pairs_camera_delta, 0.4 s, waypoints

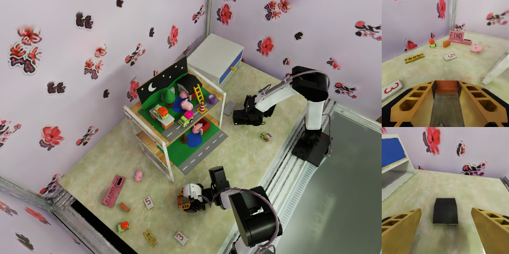R 342 -130 1202, 33 -54 77, 93 30 -19, 85. L -38 291 966, -93 25 25, -9 -85 52, 38. Camera 1024, 0 -52 -86

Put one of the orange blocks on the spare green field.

R: position x=+0 y=+0 z=+0 grip=+1 | L: position x=+64 y=-58 z=-46 rotation rx=+3.4 ry=+4.2 rz=+8.4 grip=-11
